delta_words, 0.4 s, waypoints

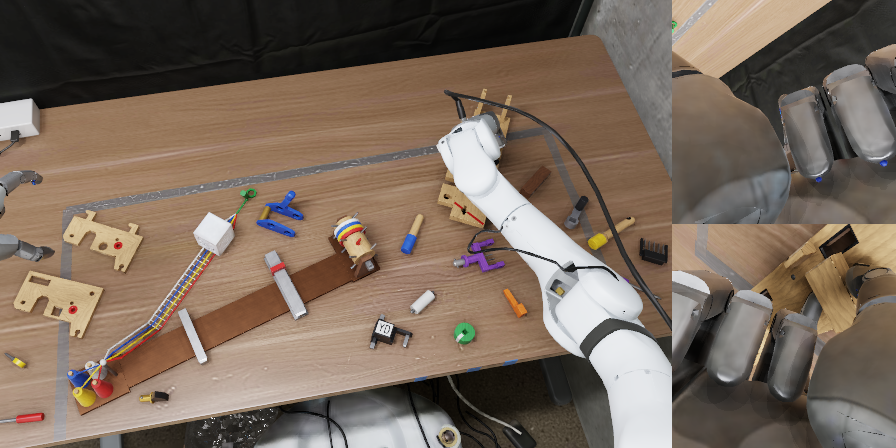R 294 1096 712, 48 86 -17, -30 -2 -95, 23, tips -60 -147 231, -58 -178 232, -30 -145 134, -9 -147 130, 10 -154 122. L -442 816 434, 12 94 31, -25 -28 93, 95, tips -74 115 223, -77 229 222, -30 153 127, -9 155 123, 10 161 115. Camera 1131, 0 88 47, 100 0 0

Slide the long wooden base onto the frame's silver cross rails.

R left 34 up 97 near 61 tipaway 1 ccw 26 tipleft 1 close 23 L right 0
